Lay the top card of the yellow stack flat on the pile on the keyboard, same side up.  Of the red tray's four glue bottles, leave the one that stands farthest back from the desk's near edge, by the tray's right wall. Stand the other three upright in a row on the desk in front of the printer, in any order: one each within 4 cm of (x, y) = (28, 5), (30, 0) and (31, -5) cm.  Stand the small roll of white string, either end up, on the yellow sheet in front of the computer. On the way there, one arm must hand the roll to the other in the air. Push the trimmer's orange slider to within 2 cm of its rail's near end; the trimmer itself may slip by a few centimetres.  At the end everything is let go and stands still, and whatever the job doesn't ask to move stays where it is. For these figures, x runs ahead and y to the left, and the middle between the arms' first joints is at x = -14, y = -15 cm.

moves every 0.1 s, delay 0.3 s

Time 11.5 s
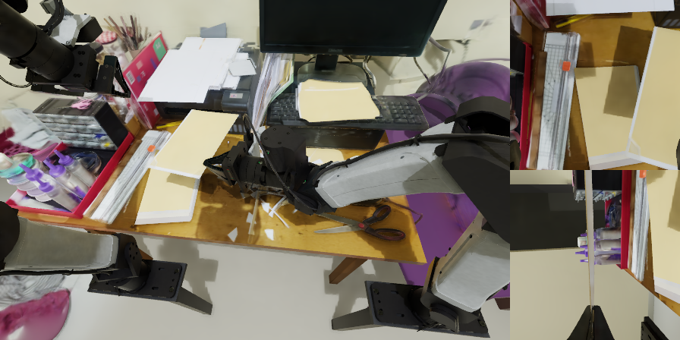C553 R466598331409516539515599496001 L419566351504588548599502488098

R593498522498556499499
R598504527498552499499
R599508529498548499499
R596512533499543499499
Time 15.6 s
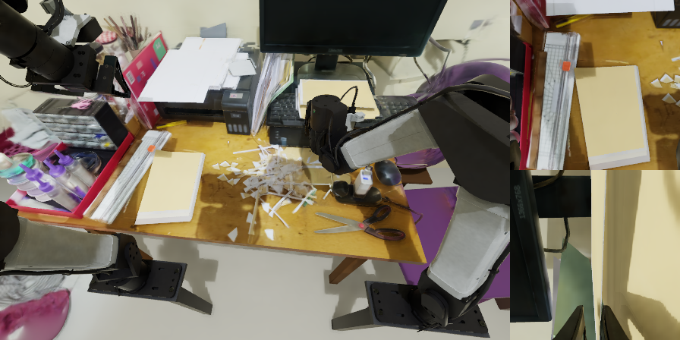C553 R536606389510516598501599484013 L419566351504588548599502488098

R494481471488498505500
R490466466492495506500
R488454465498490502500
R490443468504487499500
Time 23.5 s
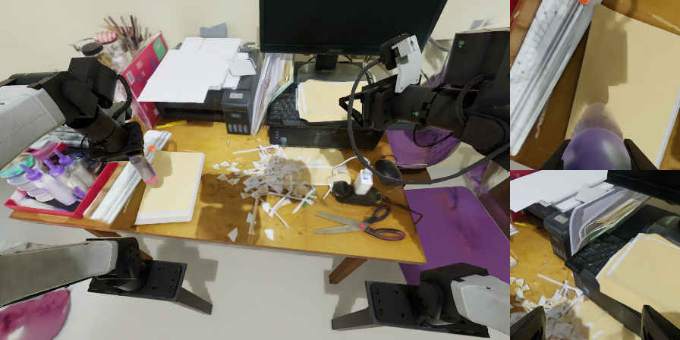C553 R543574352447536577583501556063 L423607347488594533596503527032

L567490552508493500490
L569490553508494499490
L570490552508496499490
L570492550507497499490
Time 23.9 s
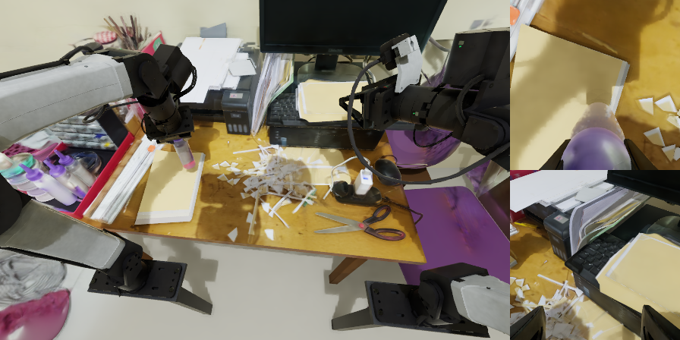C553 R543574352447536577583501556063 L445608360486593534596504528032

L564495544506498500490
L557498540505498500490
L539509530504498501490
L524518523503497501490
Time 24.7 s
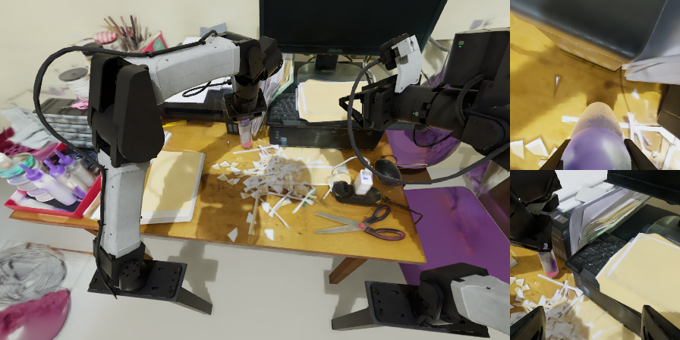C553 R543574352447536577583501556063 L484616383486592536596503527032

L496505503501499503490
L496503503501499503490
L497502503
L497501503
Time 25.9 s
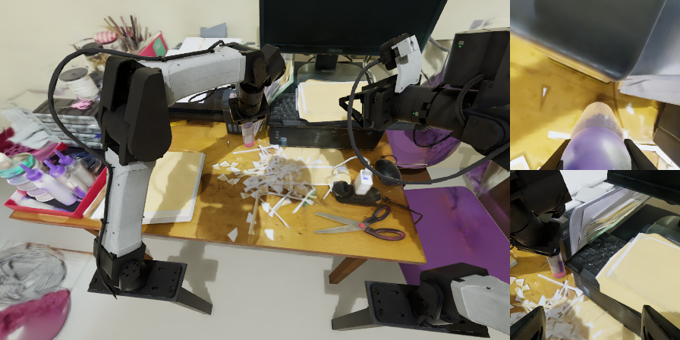C553 R543574352447536577583501556063 L485619387486591540596502529032

hold
L501499500500500499520
L501499500500500499520
L501499500500500499517
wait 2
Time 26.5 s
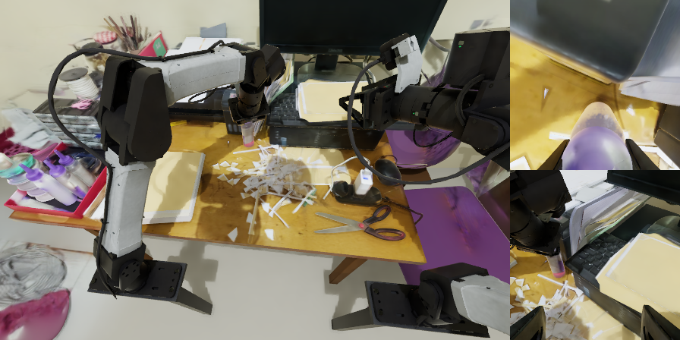C553 R543574352447536577583501556063 L485619387485590540596503529050

hold
L502491497
L503483493
L505467486
L507453481
L494452481504504497500
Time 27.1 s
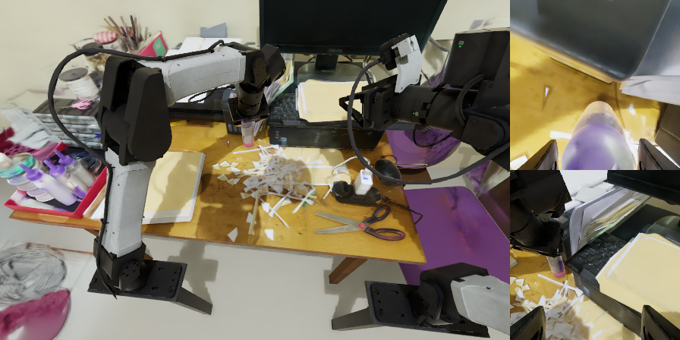C553 R543574352447536577583501556063 L485619386485591539596504529050

L479454482505506496500
L453463479504511497500
L437476476502516499500
L422486474499520501500
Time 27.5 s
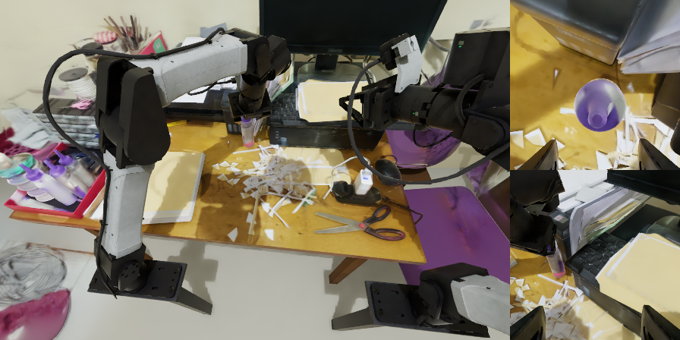C553 R543574352447536577583501556063 L485608379486591539596504527050

L419490471498523502500
L422491468498526501500
L425491467498529501500
L429492468498530500500
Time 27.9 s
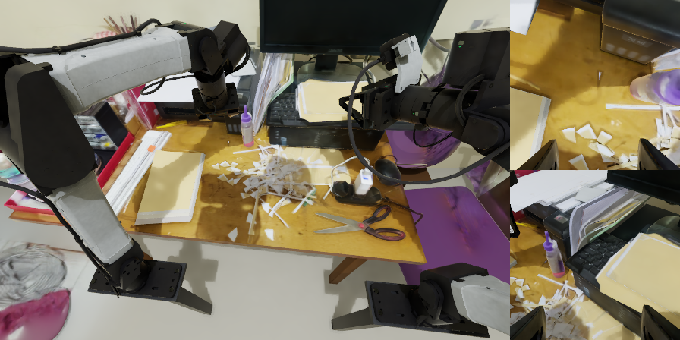C553 R543574352447536577583501556063 L465602373491590543598501518050

L433493469499531500500
L439496469498532500500
L444497469499532500500
L448497472500533499500
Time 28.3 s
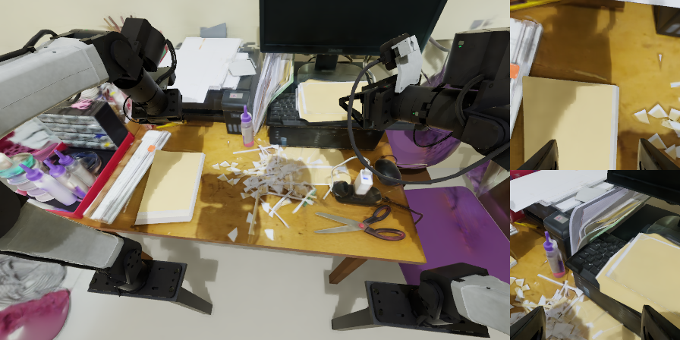C553 R543574352447536577583501556063 L435598364498590543600501502050

L450496473502533498500
L449492476504533498500
L445487482507533498500
L439486484509533499500
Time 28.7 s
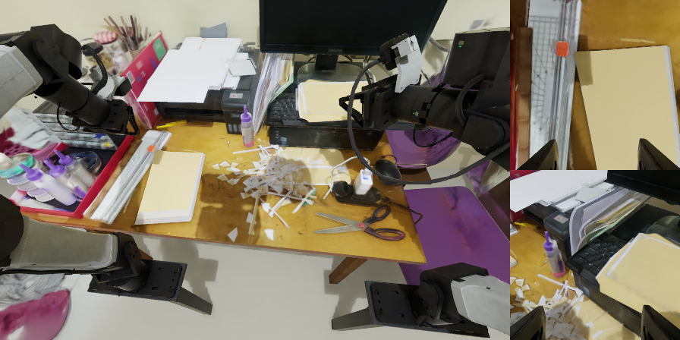C553 R543574352447536577583501556063 L408598352507593536598500481050

L434488484510532499500
L431491486511529501500
L428495487511526502500
L434498488510520502500
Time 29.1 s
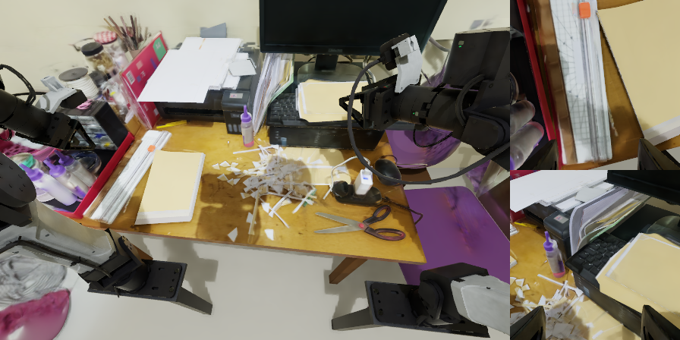C553 R543574352447536577583501556063 L388596343517593531593494465050

L438501489509515502500
L456500493508511502500
L470499496508509502500
L487497500507507501500
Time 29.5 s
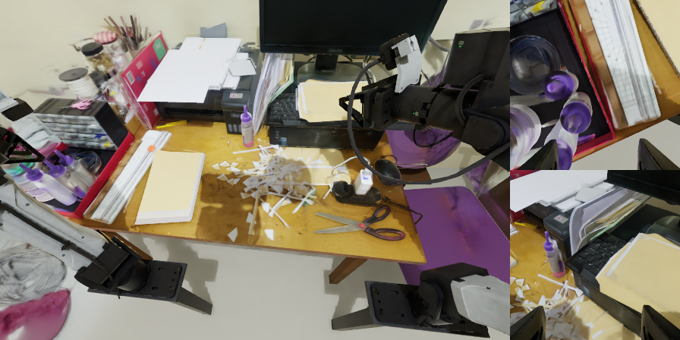C553 R543574352447536577583501556063 L363596337524592530586494450050

L495496502506504500500
L500496503505503499500
L501497503505502498500
L501497503505501498500
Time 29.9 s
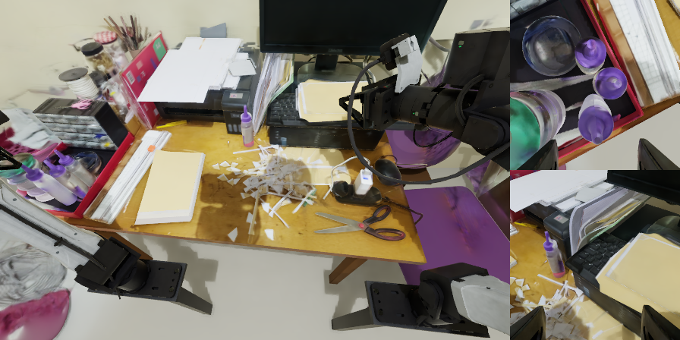C553 R543574352447536577583501556063 L353597334524592531582498443050

L501498503505501498500
L500498502504500498500
L501499502503500498500
L500499501
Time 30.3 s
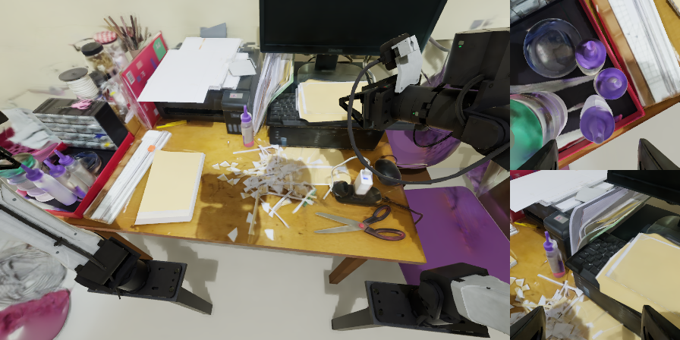C553 R543574352447536577583501556063 L353596335524592532582499442050

hold
hold
hold
hold
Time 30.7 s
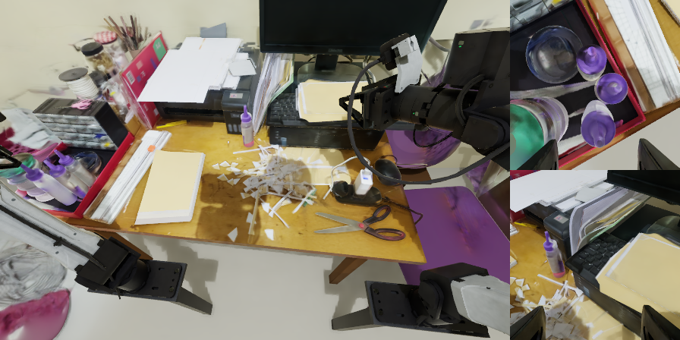C553 R543574352447536577583501556063 L353596335526590535581499442050

hold
L503512498499500499500
L506524497498500498500
L508538496498500497500
L508541496
L507531496
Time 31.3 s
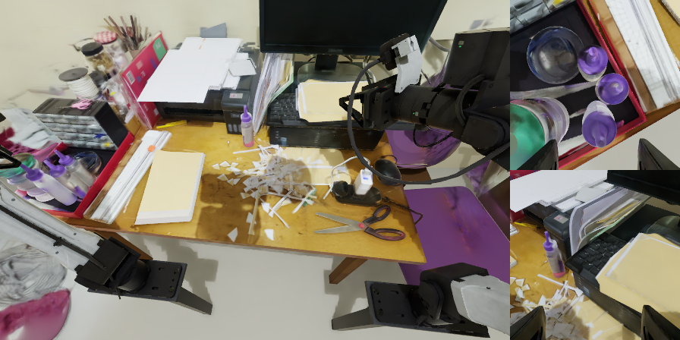C553 R543574352447536577583501556063 L353599335527590535581498442050

L505521497500500501500
L503512498500500503500
L502509499500500503500
L503503498
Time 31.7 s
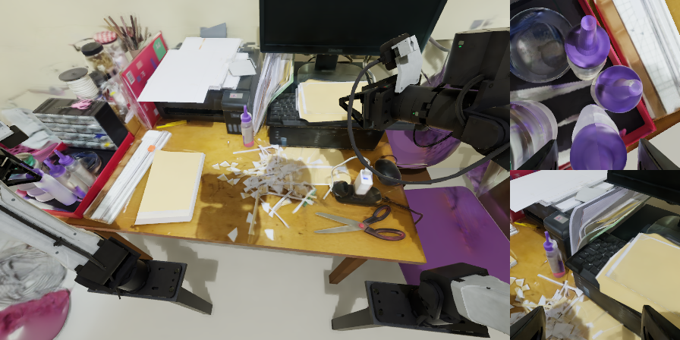C553 R543574352447536577583501556063 L353611335529590534581496442050

L504500497
L505499497
L505499497
L505498497
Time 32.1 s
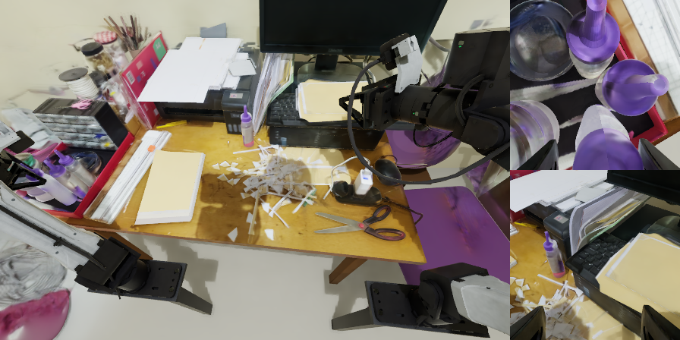C553 R543574352447536577583501556063 L353615335528590535581497442050

L504498497
L503497498
L501497499
L501498499
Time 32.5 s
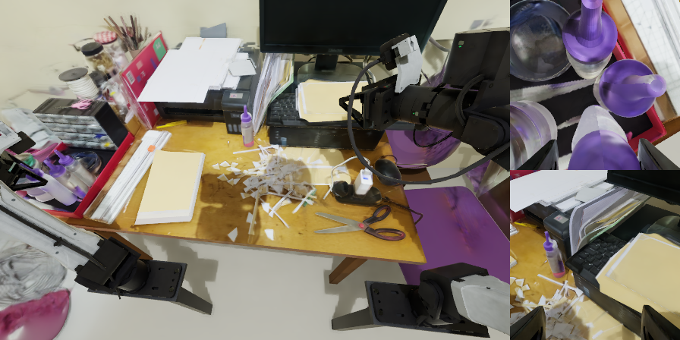C553 R543574352447536577583501556063 L354615335528590534581497442050

hold
hold
hold
hold
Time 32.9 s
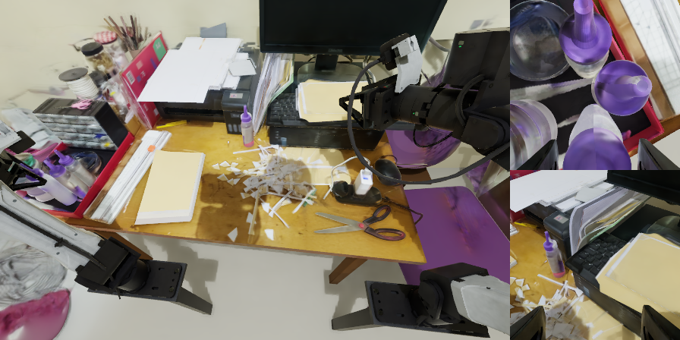C553 R543574352447536577583501556063 L354614335526590535581498442050

hold
L500500500500500500460
L500500500500500500460
L500500500500500500468
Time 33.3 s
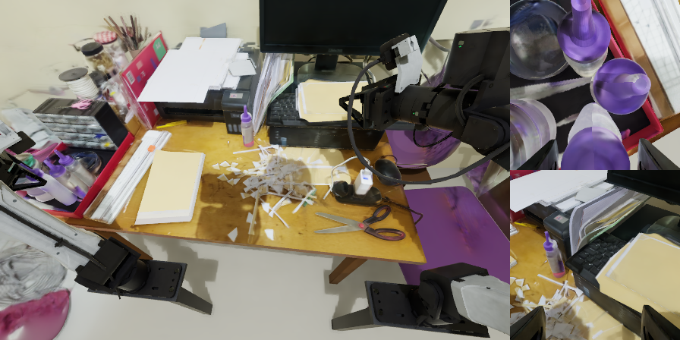C553 R543574352447536577583501556063 L354614334526590534581498442050

L500500500500500500469
L500500500500500500469
L498487500501500501490
L495474499502500503490
